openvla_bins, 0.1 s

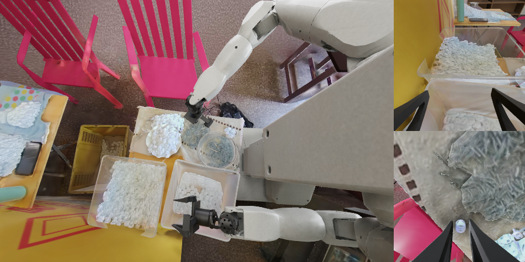R -13 -72 906, -1 24 97, -60 77 -20, 23. L -84 324 634, -93 3 36, 6 -97 24, 89. Camera 875, 0 -25 -97

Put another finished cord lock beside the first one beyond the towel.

128 129 128 128 128 128 66 128 128 128 128 128 128 253
